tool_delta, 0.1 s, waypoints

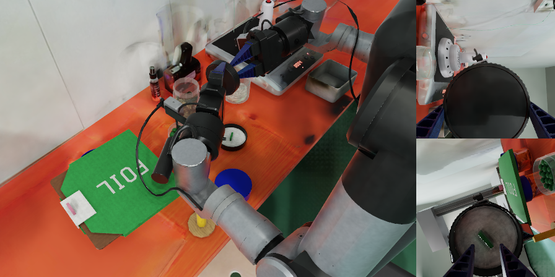R 59 550 677, -82 10 -56, 24 95 -18, 29. L 34 550 644, 20 0 98, 0 -100 0, 90. Camera 772, 0 77 64, 100 0 0

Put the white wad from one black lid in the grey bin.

R493499518500499499499 L500500500499500499483
